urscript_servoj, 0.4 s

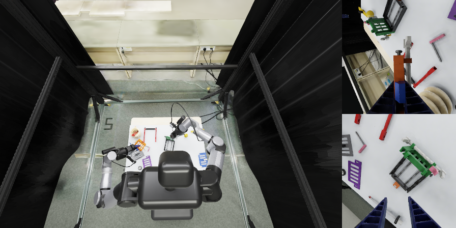R joints -63 -38 57 -79 -86 73 -74, 363 -30 186, -11 42 -90, 46 -78 -42, 34. L joints 15 42 12 -103 95 65 -101, 296 272 191, 38 -67 -63, -32 55 -77, 12. Camera 40 -1 1440, 42 -1 -91, -2 -100 1
servoj([-1.0993, -0.6583, 1.0002, -1.3761, -1.5082, 1.2709, -1.2876]) # right
rq_move(170) # right
servoj([0.2643, 0.7313, 0.2118, -1.7893, 1.6646, 1.1271, -1.7605]) # left
rq_move(226) # left

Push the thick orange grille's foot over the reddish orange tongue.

servoj([-1.0598, -0.6749, 1.0336, -1.4389, -1.4074, 1.1647, -1.5239]) # right
rq_move(173) # right
rq_move(255) # left
